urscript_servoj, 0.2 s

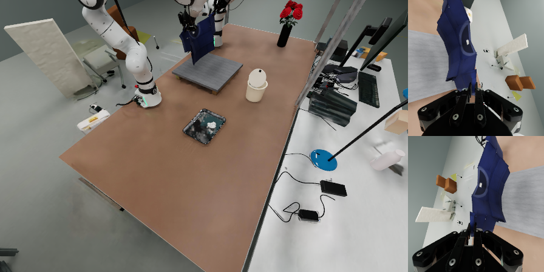R joints 38 -29 1 -134 38 85 -57, 134 -192 424, -59 30 -75, 81 16 -57, 11. L joints 54 64 -121 -133 10 99 17, 148 177 413, -61 -24 -76, -79 25 56, 12. Camera 850 -1146 862, -31 50 -81, 86 51 -2
servoj([0.6619, -0.5111, 0.0133, -2.3316, 0.6554, 1.4752, -1.0029]) # right
rq_move(222) # right
servoj([0.9462, 1.1094, -2.1113, -2.3245, 0.1793, 1.7196, 0.2931]) # left
rq_move(221) # left

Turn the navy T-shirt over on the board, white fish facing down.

servoj([0.6913, -0.6233, 0.0477, -2.3132, 0.7237, 1.4026, -0.8805]) # right
rq_move(255) # right
servoj([0.9568, 1.1384, -2.2486, -2.2927, 0.0828, 1.6393, 0.2123]) # left
rq_move(254) # left
